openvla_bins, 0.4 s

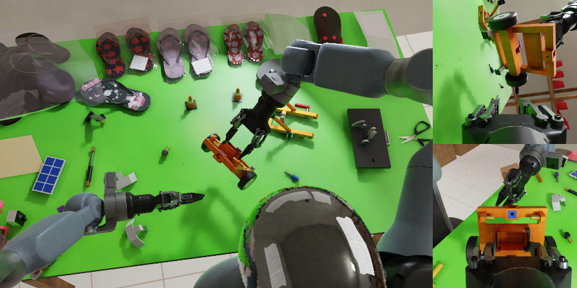R 44 17 1153, -53 73 43, -66 -68 33, 54. L -45 141 1155, 97 -9 23, 19 -29 -94, 34. Camera 1206, 0 -44 -90

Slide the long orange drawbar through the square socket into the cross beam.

128 128 128 128 128 128 33 95 143 122 143 111 138 81
